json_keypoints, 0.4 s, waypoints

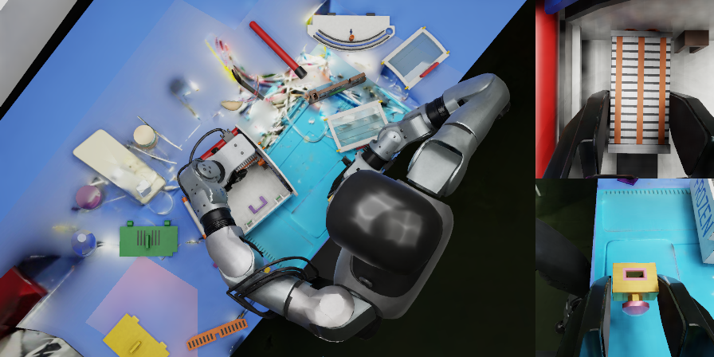R 98 -63 54, 14 85 -50, 99 -16 0, 28. L 316 -14 33, -15 -49 -86, -95 30 -1, 38. Camera 130 154 1206, 10 -15 -98, -84 -55 0
{"right": {"points": [81.3, -165.4, 114.2, 74.6, -59.2, 53.8, 122.0, -67.1, 53.8]}, "left": {"points": [334.5, 45.3, 135.8, 288.9, -5.2, 32.8, 344.0, -22.7, 33.2]}}

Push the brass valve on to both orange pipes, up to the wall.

{"right": {"points": [82.7, -165.1, 165.2, 89.2, -61.2, 104.6, 108.9, -64.5, 104.4]}, "left": {"points": [334.7, 45.3, 135.8, 307.2, -10.8, 33.0, 326.2, -16.9, 33.1]}}
